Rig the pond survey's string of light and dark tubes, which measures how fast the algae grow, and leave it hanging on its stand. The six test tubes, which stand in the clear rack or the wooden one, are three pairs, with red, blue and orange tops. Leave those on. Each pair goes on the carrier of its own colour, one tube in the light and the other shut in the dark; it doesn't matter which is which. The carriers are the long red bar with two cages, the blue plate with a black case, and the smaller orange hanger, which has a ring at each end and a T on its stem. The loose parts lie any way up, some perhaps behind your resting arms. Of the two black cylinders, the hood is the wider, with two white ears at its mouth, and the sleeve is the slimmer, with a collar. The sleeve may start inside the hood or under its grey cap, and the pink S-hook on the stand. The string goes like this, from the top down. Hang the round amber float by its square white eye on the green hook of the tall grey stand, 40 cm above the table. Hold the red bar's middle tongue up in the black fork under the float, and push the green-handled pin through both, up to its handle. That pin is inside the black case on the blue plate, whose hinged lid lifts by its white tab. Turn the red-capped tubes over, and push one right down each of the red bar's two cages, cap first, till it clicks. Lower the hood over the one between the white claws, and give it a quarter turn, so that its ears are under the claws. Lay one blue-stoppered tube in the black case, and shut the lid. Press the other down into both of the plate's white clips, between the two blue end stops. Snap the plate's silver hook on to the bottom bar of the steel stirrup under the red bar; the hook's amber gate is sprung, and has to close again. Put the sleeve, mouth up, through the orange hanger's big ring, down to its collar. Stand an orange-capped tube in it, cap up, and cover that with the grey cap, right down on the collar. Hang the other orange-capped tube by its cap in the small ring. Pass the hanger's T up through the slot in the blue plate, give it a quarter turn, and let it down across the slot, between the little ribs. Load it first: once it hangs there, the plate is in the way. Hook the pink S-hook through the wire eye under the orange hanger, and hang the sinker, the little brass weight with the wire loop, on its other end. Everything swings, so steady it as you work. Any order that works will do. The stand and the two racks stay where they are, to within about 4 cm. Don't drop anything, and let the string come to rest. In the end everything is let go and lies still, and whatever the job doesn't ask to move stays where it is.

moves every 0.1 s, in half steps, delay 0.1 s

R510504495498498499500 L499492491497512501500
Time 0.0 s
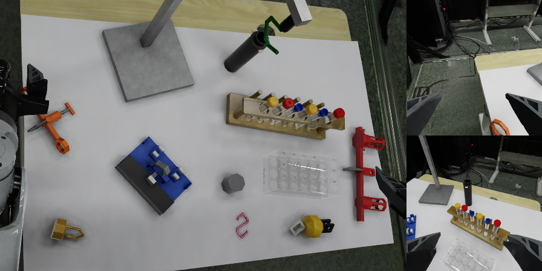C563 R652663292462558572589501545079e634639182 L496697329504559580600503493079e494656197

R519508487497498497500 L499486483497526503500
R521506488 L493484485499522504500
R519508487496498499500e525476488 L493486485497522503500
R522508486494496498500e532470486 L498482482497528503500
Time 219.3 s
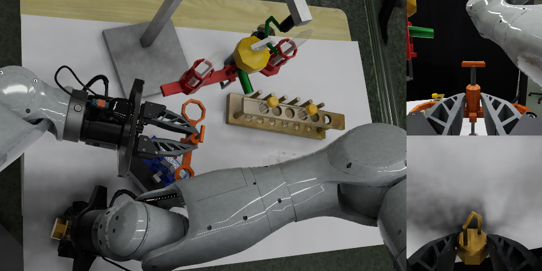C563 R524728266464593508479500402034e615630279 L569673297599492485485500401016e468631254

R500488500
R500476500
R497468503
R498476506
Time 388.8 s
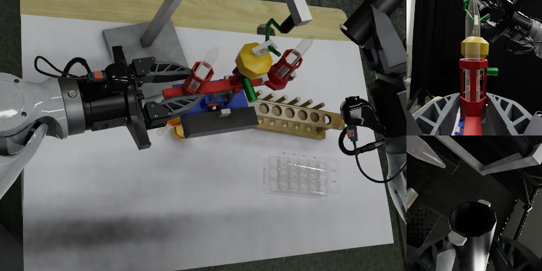C563 R603611329450478584457422454036e677576232 L564657314596495526525486404029e464642228

R465476461511488498490e497486501
R487492483503494499490e498492499
R498498495
hold
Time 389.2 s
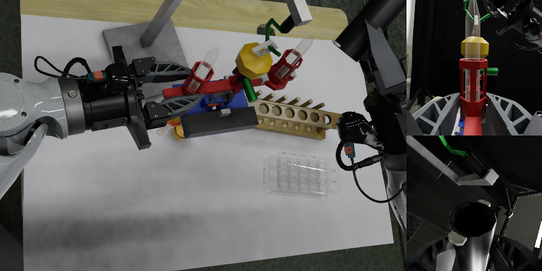C563 R597606322444473578460426446036e677573232 L564657314596495526525486404029e464642228

hold
hold
R496500501e502504501
R489498501508496496490e501512503
R481494500513492492490e502522507
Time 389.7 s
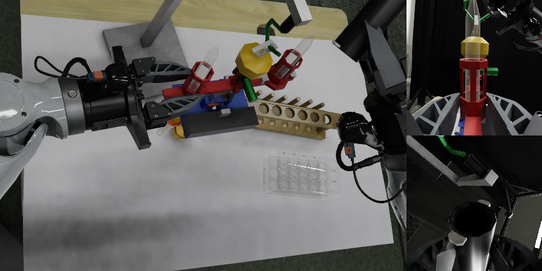C563 R596606322443473577460427444036e677574232 L564657314596495526525486404029e464642228

R480496504518492489490e504530508
R477496505524492487490e503540510
R478500507527492484490e503548510
R480504508530494481490e502552507
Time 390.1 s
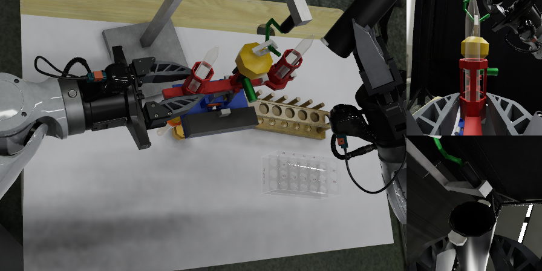C563 R591605322435467568458441431036e678580233 L564657314596495526525486404029e464642228

R485506512531496479490e501554504
R492508516532500479490e499556504
R497510520532504479490e497556501
R503516522530506481490e497556497
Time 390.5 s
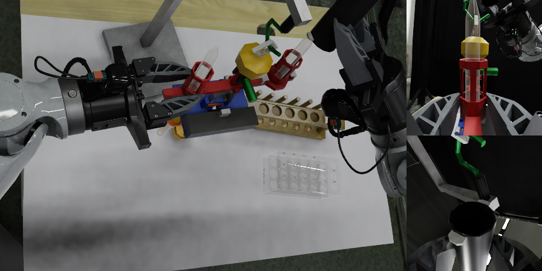C563 R587606323427464558453466419036e678590234 L564657314596495526525486404029e464642228

R511524523524508481490e494552492
R515528524519510481490e494544492
R516522520518510485490e494536492
R515516518512508489490e496528494
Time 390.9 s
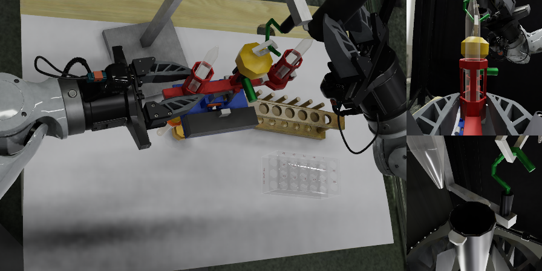C563 R588610327424465554446488417036e677599233 L564657314596495526525486404029e464642228

R511510512506506494490e497516497
R506504506e499506497
R503502503
hold
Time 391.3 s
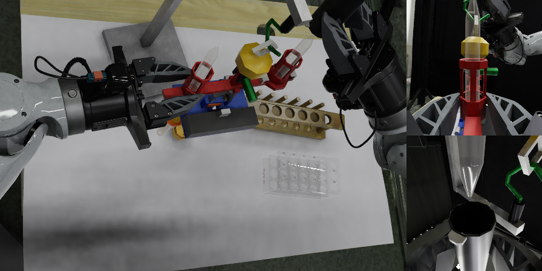C563 R590612329424465555443494418036e676602233 L564657314596495526525486404029e464642228

hold
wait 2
R502510501500506500490
R504520499501510498490
R502528494500512500490
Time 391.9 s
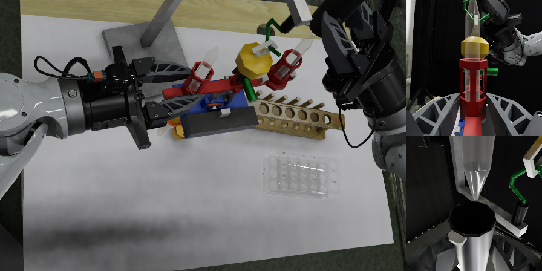C563 R590613329426465557441495420036e676603232 L564657314596495526525486404029e464642228

R501530496500514500490
R499528496500514500490
R501522496500512500490
R502518494500510500490
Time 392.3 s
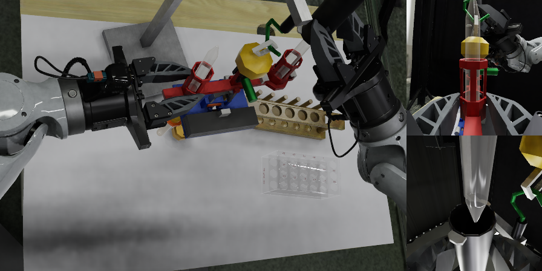C563 R591619329431466564433497426036e676606231 L564657314596495526525486404029e464642228

R501518496500510500490e493528478
R499518496500510500490e492534474
R503516497500510500490
R501514498500508500490
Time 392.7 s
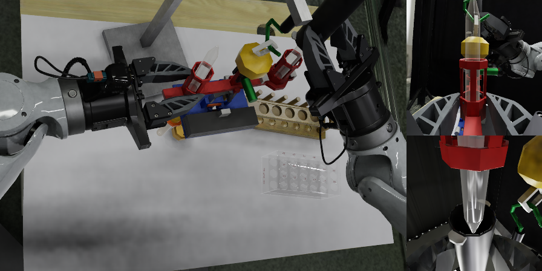C563 R591622328435466568428498430036e675610228 L564657314596495526525486404029e464642228

R501512498500508500490
R501508498
R501508498500504500490e492522480
R501508498500504500490e489528477
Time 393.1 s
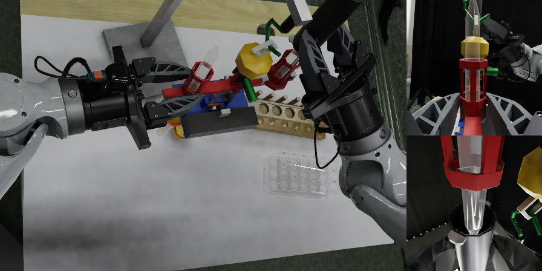C563 R591624328439466571425498434036e674613226 L564657314596495526525486404029e464642228

R503508499499506502490
R501508498
R501506498500504500490
R501508498500504500490
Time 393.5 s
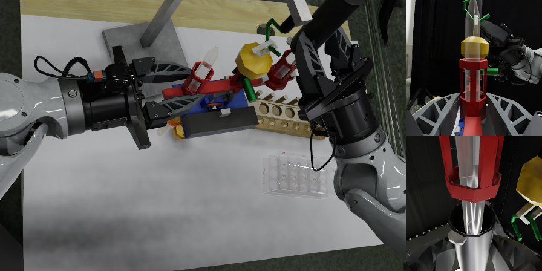C563 R592626328441466573422498437036e672617223 L564657314596495526525486404029e464642228

R501508498500504500490e491520484
R500508500500506500490e489522482
R503506499
R501506498500504500490
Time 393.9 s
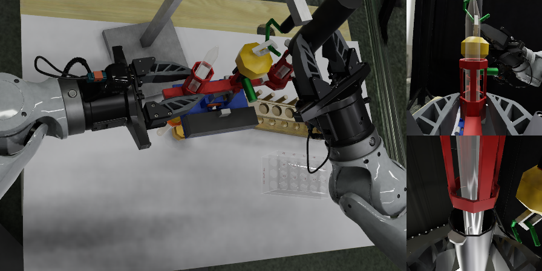C563 R592628328443466575420499439036e670620220 L564657314596495526525486404029e464642228

R501506498
R501506498500504500490
R500506500e488518485
R500504500e490516486
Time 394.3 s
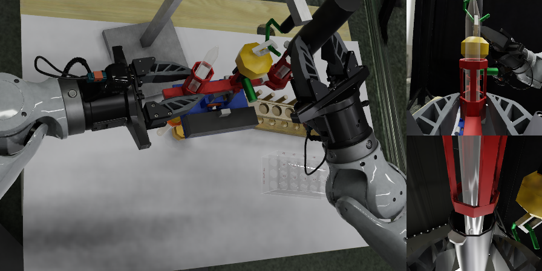C563 R592628328445466576419500441036e670621219 L564657314596495526525486404029e464642228

hold
hold
hold
hold
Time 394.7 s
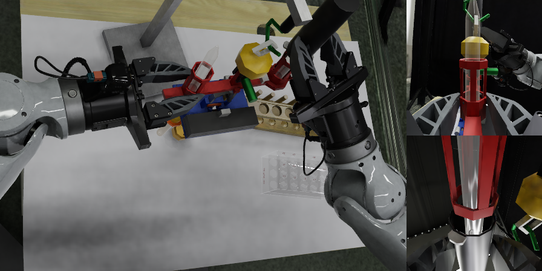C563 R592629328445466577419499442036e668623218 L564657314596495526525486404029e464642228

R501506498
R501510496
R502510494501500503490
R502510494
R501508496
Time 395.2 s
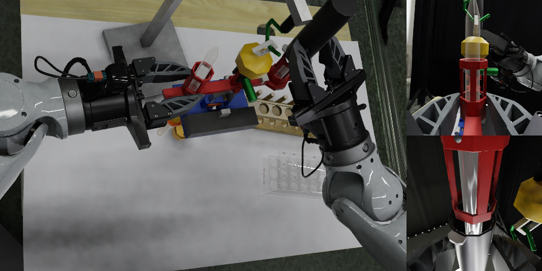C563 R592630327446466577419499442036e668624217 L564657314596495526525486404029e464642228

Re494508494
R498502499e492512491
R498504499
R501504498
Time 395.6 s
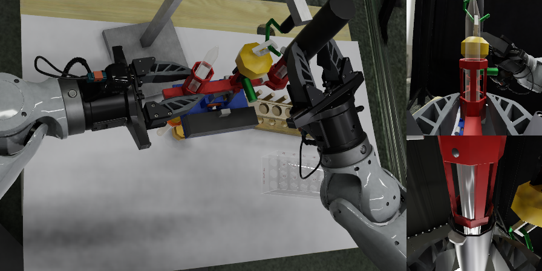C563 R592632327446465576419499442036e667625216 L564657314596495526525486404029e464642228

R503502497
R503502499
R502502501
R501502503e490512492
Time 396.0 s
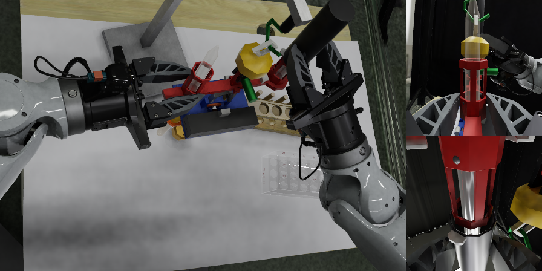C563 R593632326446465576419499442036e666626215 L564657314596495526525486404029e464642228

R501502504e488516492
R499502502
R498502499
R499502497
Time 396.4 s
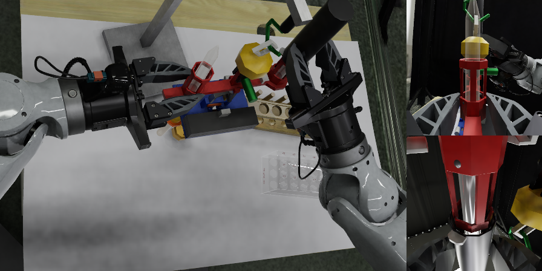C563 R592632327446465576419499442036e665628214 L564657314596495526525486404029e464642228

R501502496
R503514497501508498490
R503522497503516499490
R503522499500516500490e467534472
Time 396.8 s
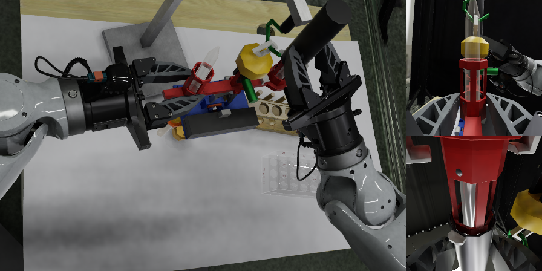C563 R593634326448465578417501445036e664629213 L564657314596495526525486404029e464642228

R503520499500516500490e467530474
R504518499500516500490
R503518499500514500490
R503516499500510500490
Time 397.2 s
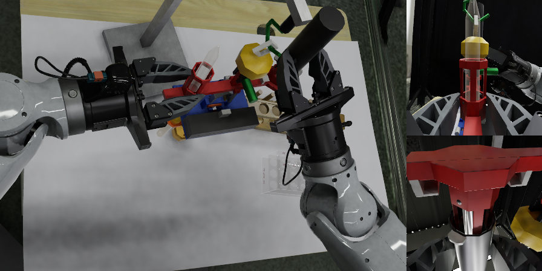C563 R593638326457465583411502454036e658635208 L564657314596495526525486404029e464642228

R503514499500508500490
R503514499500508500490
R503516499500508500490
R502516501499508502490
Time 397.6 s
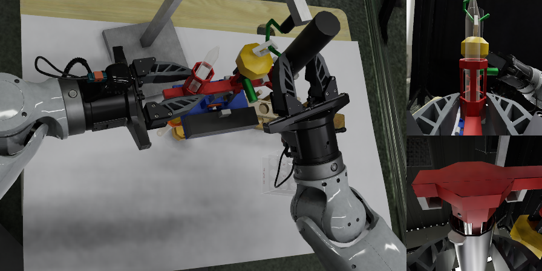C563 R594640326461465585409503460036e654637206 L564657314596495526525486404029e464642228

R502512501499506502490
R500508500
R501506498
R501506498
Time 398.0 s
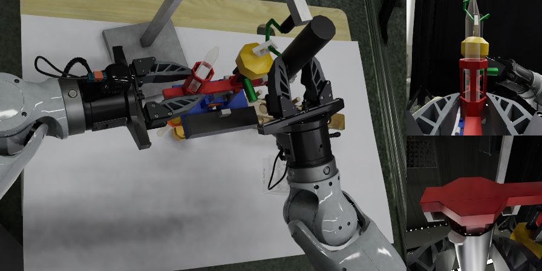C563 R594643326464465587407502463036e652639205 L564657314596495526525486404029e464642228

R500506500
R500508500
R500510500
R501512498
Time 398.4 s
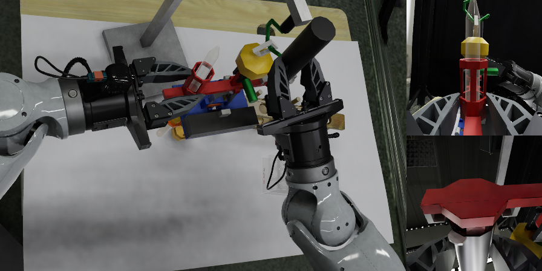C563 R594643325465464586407502463036e652640205 L564657314596495526525486404029e464642228

R501514498
R501516498
R500518500
R500520500
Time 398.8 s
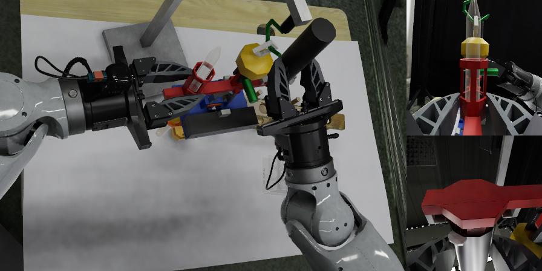C563 R594644325465463586407502463036e651640205 L564657314596495526525486404029e464642228

R500514500
hold
hold
hold
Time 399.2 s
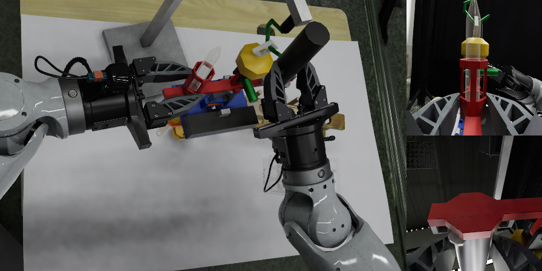C563 R594647325464465587407502463036e651640205 L564657314596495526525486404029e464642228

hold
R500500500497486501490
R498500499497470503490
R496500499497464501490
R496500499497464503490
R496500499499462504490
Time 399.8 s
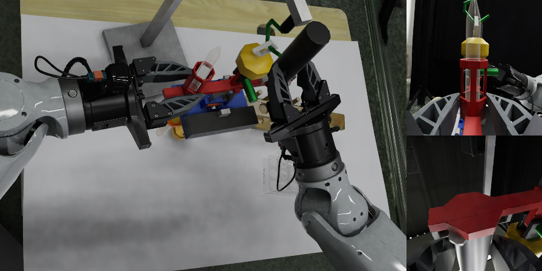C563 R594647325452465580415498448036e658635211 L564657314596495526525486404029e464642228

R496500499499462502490e515488537
R496500499500464500490e502500530
R498500499499464502490
R498500499499464504490
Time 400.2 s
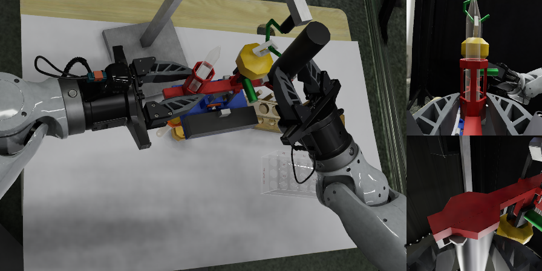C563 R593647324431464563434494425036e662632220 L564657314596495526525486404029e464642228

R498500499499464502490
R498500499499464502490
R497500501499464504490
R497502501497464503490
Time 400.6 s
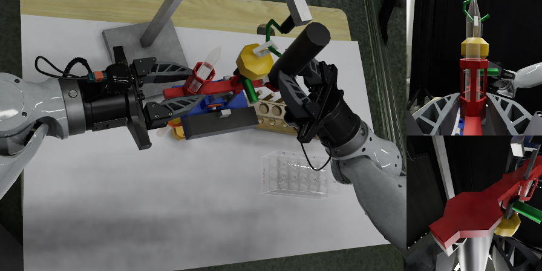C563 R593647324418463543457492410036e661633229 L564657314596495526525486404029e464642228

R497500501497464503490
R499500502499480502490
hold
hold
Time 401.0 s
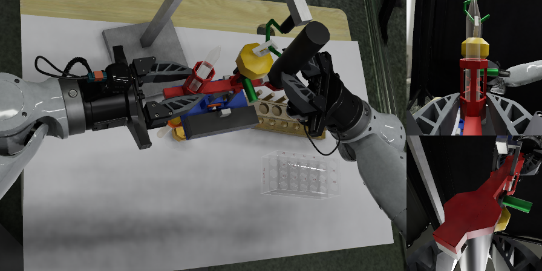C563 R593646324412462528474490404036e657636237 L564657314596495526525486404029e464642228

hold
hold
hold
hold
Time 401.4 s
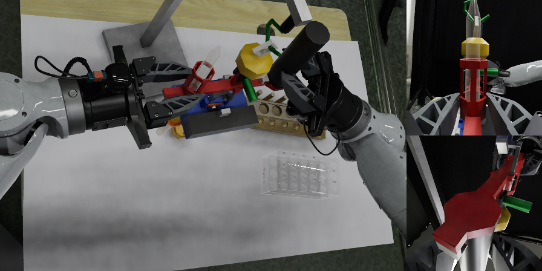C563 R593646324412462528474490404036e657636237 L564657314596495526525486404029e464642228

hold
hold
hold
hold
hold
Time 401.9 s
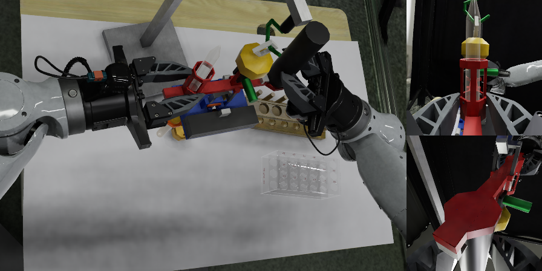C563 R593646324412462528474490404036e657636237 L564657314596495526525486404029e464642228

hold
hold
hold
hold
hold
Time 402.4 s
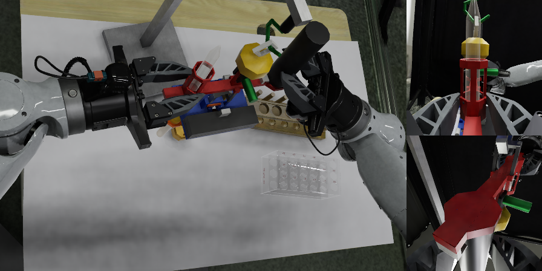C563 R593646324412462528474490404036e657636237 L564657314596495526525486404029e464642228

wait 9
R500502500500500500519
R500502500500500500519
R500500500500500500516
R498496499
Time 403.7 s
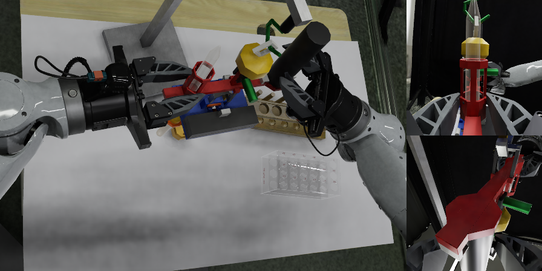C563 R593647324412462528474490404052e657636237 L564657314596495526525486404029e464642228

R498496499
R498496499
R498496499
R511494498
R523490495
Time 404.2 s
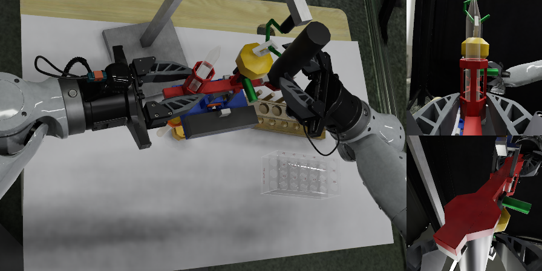C563 R593647323412462528474490404053e657636237 L564657314596495526525486404029e464642228

R529490495
R529490495
R528492493498502495500
R527492490498506489500
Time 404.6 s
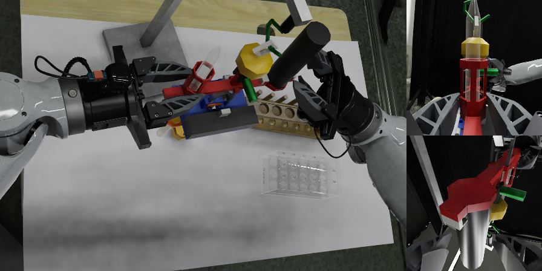C563 R597645322412461527475490404053e659634236 L564657314596495526525486404029e464642228

R526492486496508486500
R522492484496508488500e541448478
R520494484495510484500e546430476
R517498481493512478500
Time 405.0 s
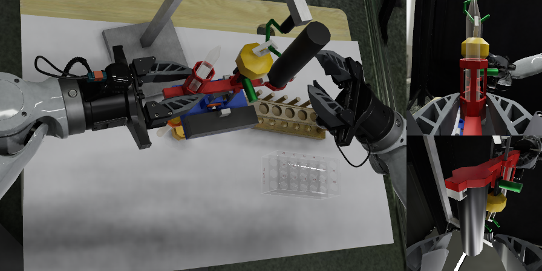C563 R603643320411471534467490406053e668624231 L564657314596495526525486404029e464642228

R513498479494510479500
R510500478494508481500
R510500482493508483500
R510500482493508483500
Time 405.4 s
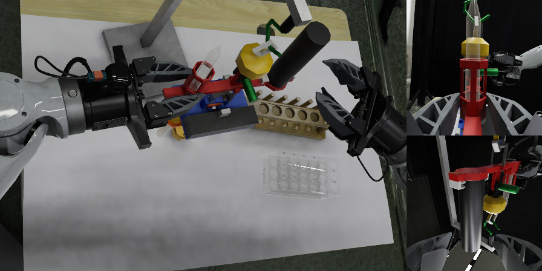C563 R606642318411483542459492409053e675609228 L564657314596495526525486404029e464642228

R508502484494508485500
R506504483494506485500
R505506485494504487500
R503508484492502487500
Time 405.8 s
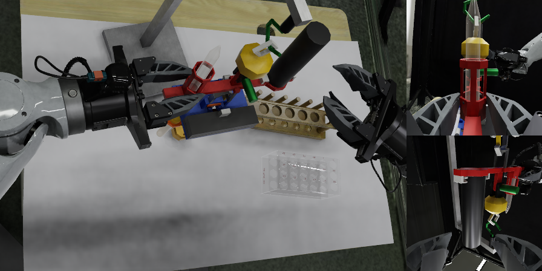C563 R608641315413493549451495413053e677586236 L564657314596495526525486404029e464642228

R505504487493504489500
R505500491497504490500e494460506
R504498493499504491500e499474491
R504494499500504494500
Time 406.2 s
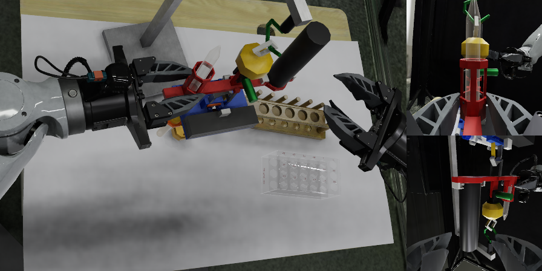C563 R609642313414501552448496414053e675575242 L564657314596495526525486404029e464642228

R504494499500504494500
R505496498498504493500
R504498495498504493500e501484484
R504496495498504493500e503488478
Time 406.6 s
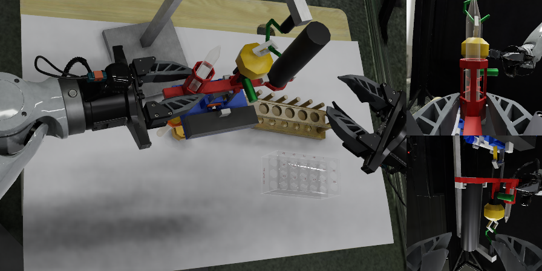C563 R610642312416506554446497416053e674570241 L564657314596495526525486404029e464642228

R504492499499506496500
R505492498500504494500
R506496496498504493500
R506498496498504493500e501488479
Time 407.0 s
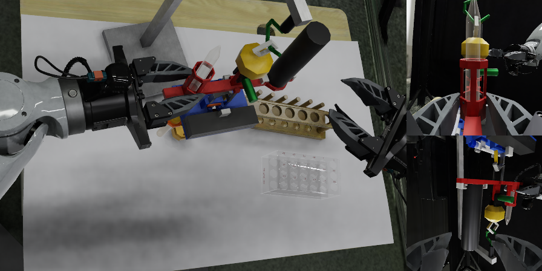C563 R611641311418510557443499418053e674567239 L564657314596495526525486404029e464642228

R504498495498504493500e503494472
R504492501
R501492503
hold
